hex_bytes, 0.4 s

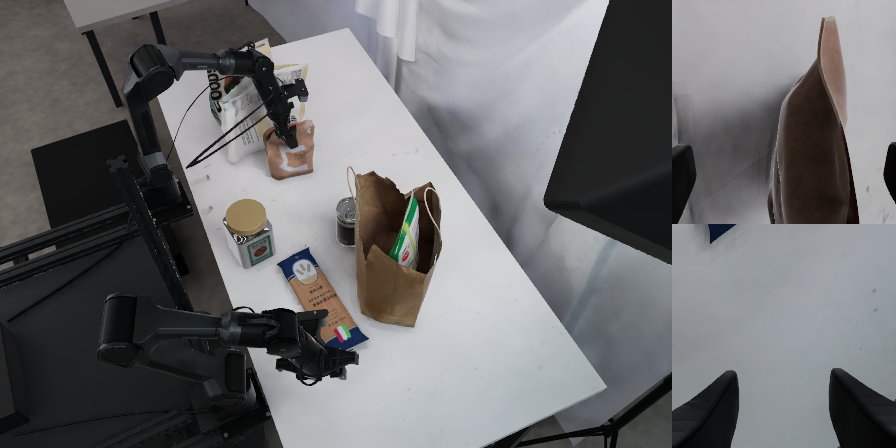R -11 1082 417, 37 93 3, 93 -37 -7, 45. L -125 1078 1085, 28 96 -5, 24 -12 -96, 98. Camera 1217, 0 81 59, 100 0 0

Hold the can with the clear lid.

8008008008008008008D38368A454885EA14816004
